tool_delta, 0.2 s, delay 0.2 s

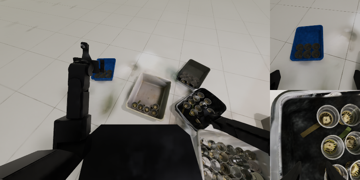R 490 678 166, -10 86 51, 90 -14 41, 33. L -243 358 390, -10 53 84, 99 14 3, 99. Base. Camera 833, 0 87 50, 100 0 0

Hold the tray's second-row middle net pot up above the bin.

R474520513500500497502 L500500500500500500501 B500500500
